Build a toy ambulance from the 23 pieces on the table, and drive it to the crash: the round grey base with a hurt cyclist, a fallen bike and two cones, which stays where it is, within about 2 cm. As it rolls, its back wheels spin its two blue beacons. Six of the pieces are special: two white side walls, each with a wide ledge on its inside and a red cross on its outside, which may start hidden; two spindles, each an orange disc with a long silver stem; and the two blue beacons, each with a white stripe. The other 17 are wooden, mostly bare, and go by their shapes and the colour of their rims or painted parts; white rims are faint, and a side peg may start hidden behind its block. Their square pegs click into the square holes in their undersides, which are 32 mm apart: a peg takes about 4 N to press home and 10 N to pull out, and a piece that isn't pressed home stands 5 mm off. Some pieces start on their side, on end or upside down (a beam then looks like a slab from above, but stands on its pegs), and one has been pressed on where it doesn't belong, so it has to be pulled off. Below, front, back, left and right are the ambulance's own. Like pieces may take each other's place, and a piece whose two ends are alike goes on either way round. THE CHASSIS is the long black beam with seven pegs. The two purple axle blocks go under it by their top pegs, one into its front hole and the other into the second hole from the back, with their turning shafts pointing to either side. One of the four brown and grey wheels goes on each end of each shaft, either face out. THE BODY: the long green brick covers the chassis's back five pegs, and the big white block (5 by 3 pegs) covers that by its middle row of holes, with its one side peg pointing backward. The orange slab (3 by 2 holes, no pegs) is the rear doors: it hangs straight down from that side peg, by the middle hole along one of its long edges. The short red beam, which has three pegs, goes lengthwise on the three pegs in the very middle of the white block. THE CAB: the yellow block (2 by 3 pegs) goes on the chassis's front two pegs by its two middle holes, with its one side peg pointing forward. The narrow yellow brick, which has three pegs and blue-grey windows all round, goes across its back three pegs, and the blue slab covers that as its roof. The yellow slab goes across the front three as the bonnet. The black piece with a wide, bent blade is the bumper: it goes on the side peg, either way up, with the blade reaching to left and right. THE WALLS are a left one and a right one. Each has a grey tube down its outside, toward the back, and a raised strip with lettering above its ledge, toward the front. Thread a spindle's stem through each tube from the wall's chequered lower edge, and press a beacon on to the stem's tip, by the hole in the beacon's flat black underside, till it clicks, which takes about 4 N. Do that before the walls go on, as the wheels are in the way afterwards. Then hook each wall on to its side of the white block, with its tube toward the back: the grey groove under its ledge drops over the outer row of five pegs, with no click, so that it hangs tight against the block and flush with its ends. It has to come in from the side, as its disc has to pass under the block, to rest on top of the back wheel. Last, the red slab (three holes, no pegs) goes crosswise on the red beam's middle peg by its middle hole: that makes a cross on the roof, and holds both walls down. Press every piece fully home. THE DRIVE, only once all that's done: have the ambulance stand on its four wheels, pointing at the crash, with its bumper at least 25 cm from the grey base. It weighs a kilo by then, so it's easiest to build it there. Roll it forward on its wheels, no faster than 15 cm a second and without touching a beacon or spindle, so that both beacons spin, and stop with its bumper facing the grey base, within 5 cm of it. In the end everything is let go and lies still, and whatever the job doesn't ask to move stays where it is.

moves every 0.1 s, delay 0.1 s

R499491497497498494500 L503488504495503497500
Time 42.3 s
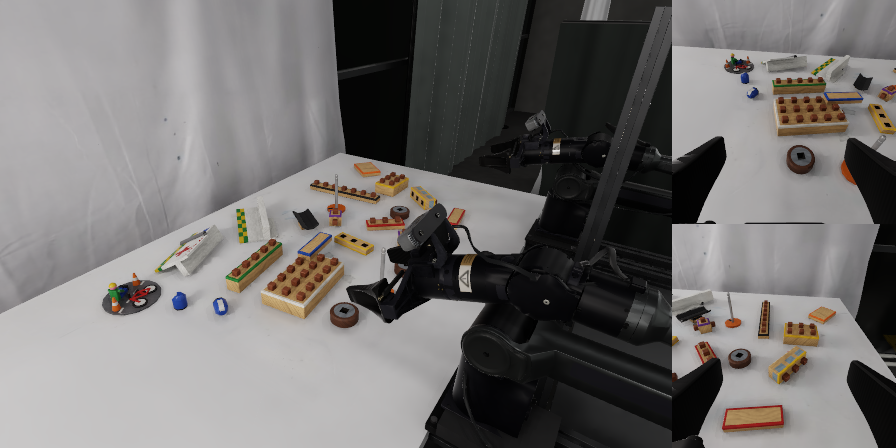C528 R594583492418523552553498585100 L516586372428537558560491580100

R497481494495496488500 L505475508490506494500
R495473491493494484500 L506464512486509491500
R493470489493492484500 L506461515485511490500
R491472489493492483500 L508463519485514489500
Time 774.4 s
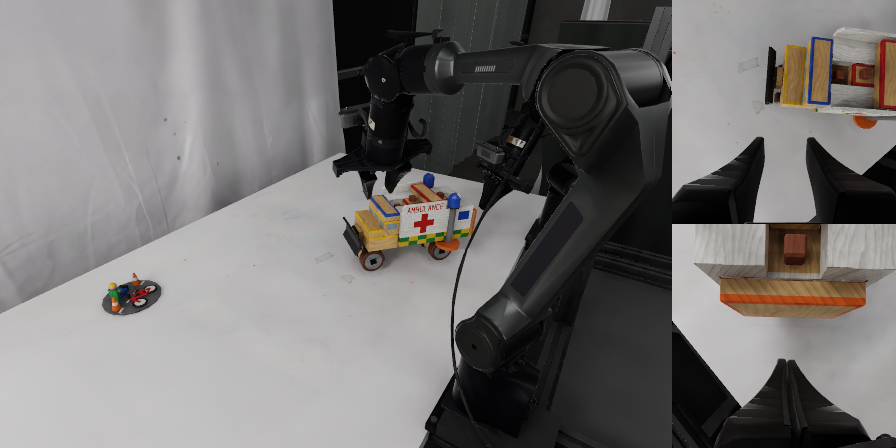C528 R585604455460591487472502596000 L520572413498590543593486534034

R489507498 L481489465514496507500
R495503500 L483490467514496507500
R497502500 L485491470513496509500
R497502501 L488492474512496510500
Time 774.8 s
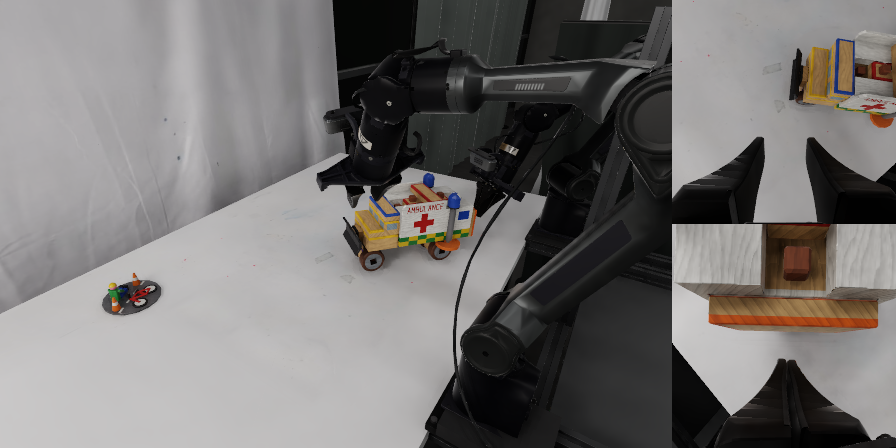C528 R582606455460591487472501596000 L512569399489583555592488537034

R497502501 L491492478510496509500
R498501501 L493493484508497508500
L495494488507497507500
L496495490506497507500
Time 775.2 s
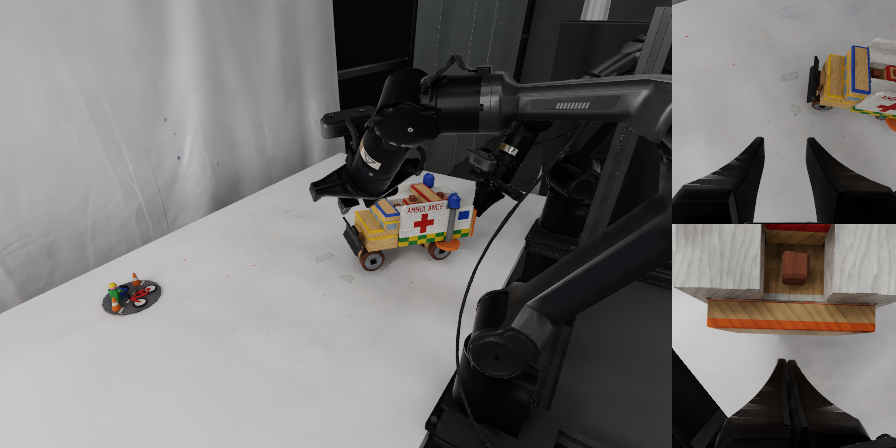C528 R581606455459590488472500596000 L510568393480577560591492540034

L497496491506497507500
L497496492505497506500
L497496493505498506500
L497495494504498505500
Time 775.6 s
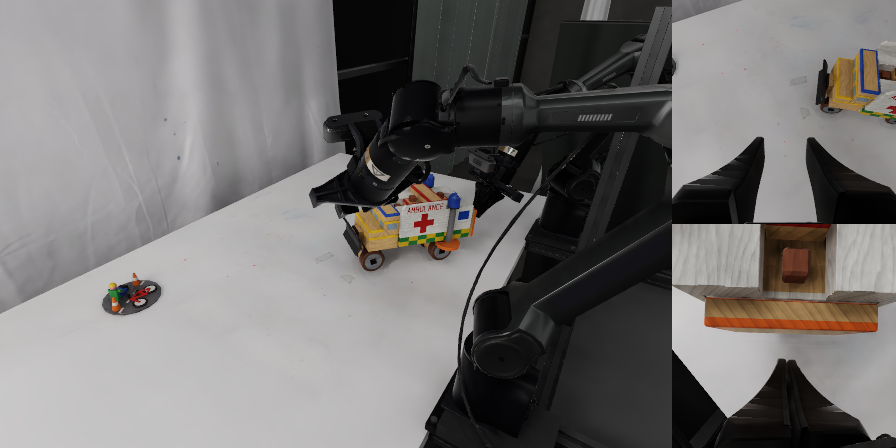C528 R581607455459591488472500596000 L508568389473573563590496543034

L497495494504497506500
L499496496504498504500
L500496498503499503500
L500496501502500502500
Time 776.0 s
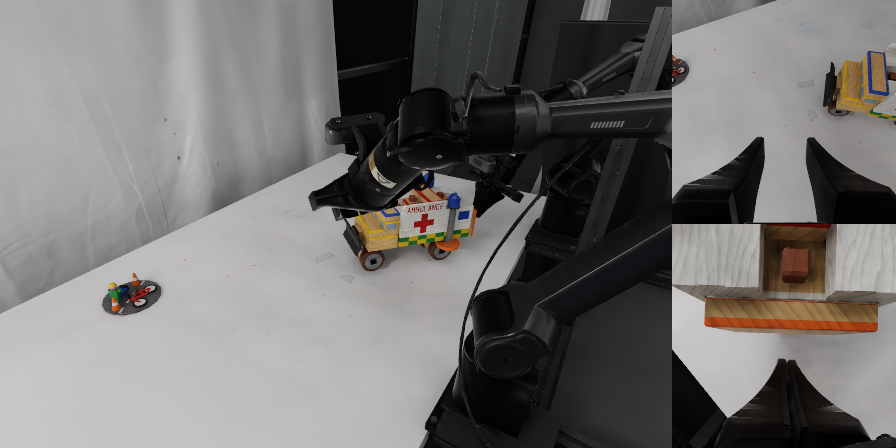C528 R581607455459591488472500596000 L507568387469570564589499545034

L501496502
L502497502
L501497501
L501497501
L501498501
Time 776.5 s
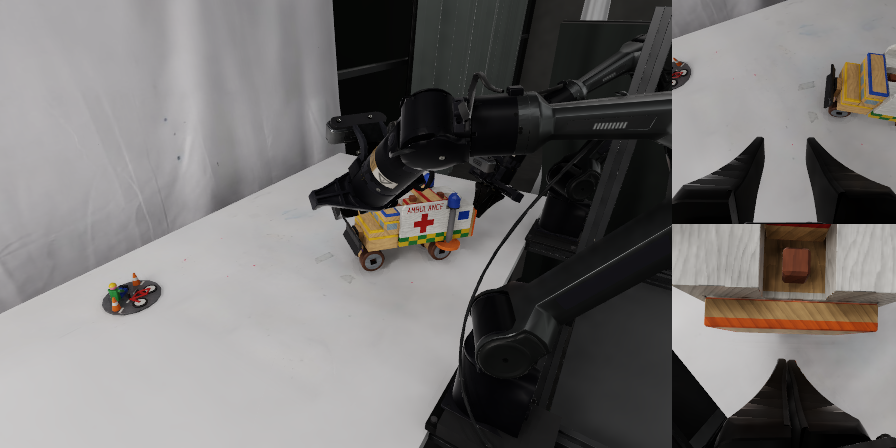C528 R581607455459591488472500596000 L507567387468570564589499545034

hold
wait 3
R497500499500500499500
R495500499
R492499498
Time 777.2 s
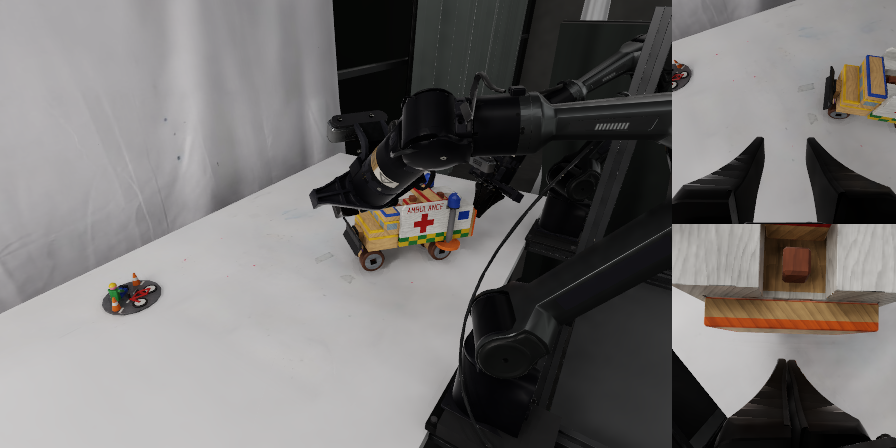C528 R581607455460591488472500596000 L508567387468569565589499545034

R488497497
R486496497
R485494497
R485494497
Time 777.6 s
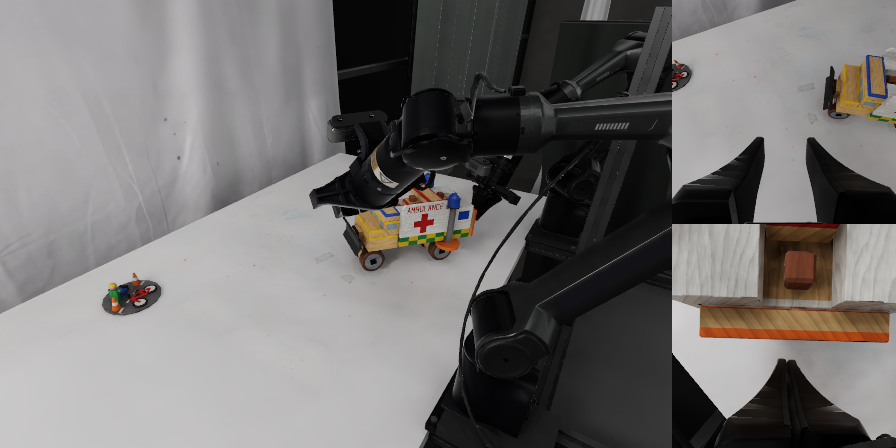C528 R579608454462592488472500596000 L508567387468569565589499545034

R485495497
R484495497
R484495496
R482494496
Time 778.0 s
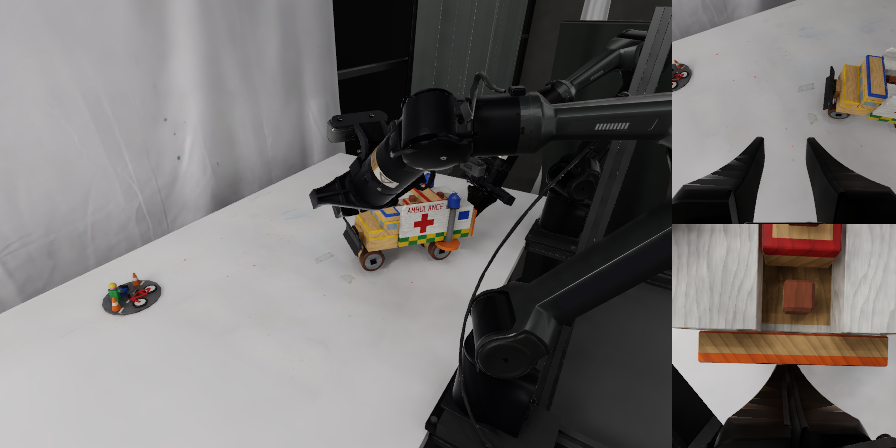C528 R577608453462592488472500596000 L508567387468569565589499545034

R480494495
R475493494499501503500
R472493493499501503500
R469493493499501503500
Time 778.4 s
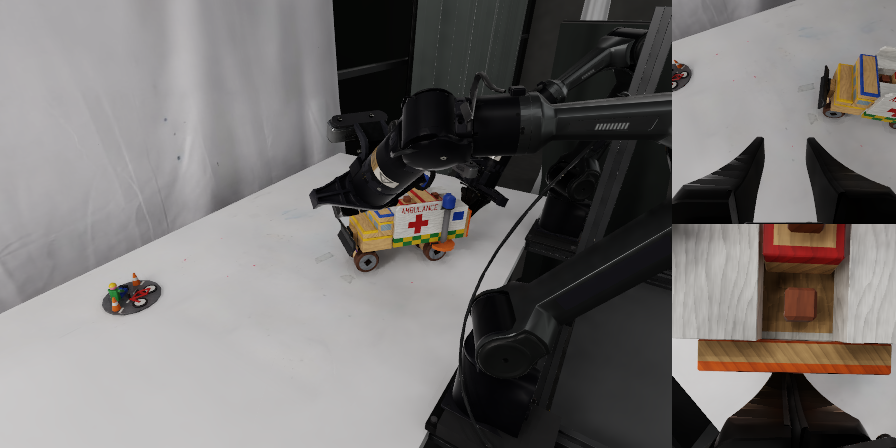C528 R572609452463592488472501596000 L508567387468569565589499545034

R468493492500500503500
R467493492500500504500
R467493492500500504500
R468493492499500504500
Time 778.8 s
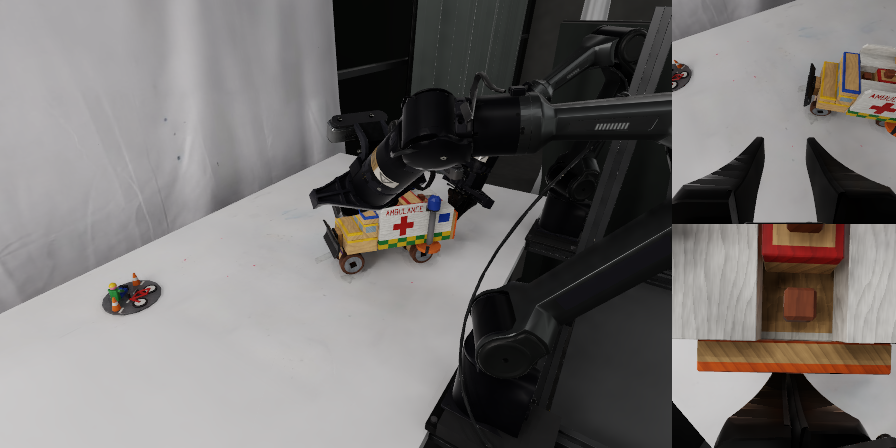C528 R565609450463592489472501596000 L508567387468569565589499545034

R468493492499500503500
R468493491500500503500
R468492491500500503500
R468493491
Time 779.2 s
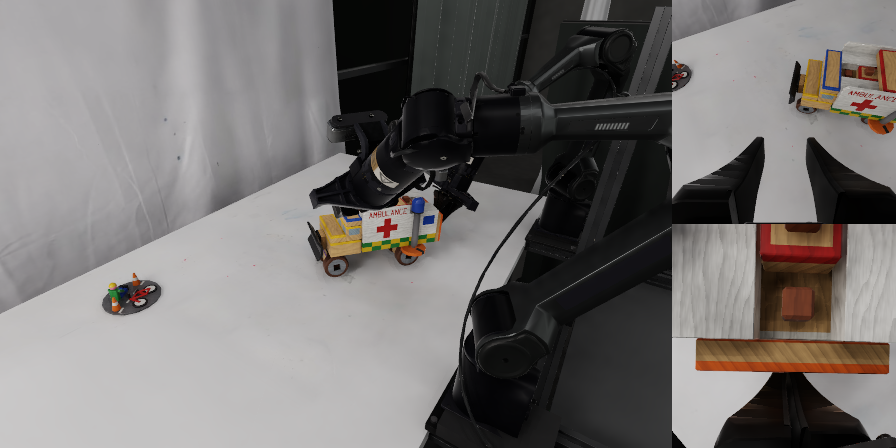C528 R555609447462592489472500596000 L508567387468569565589499545034

R469493492
R470494492
R472494492
R472494492
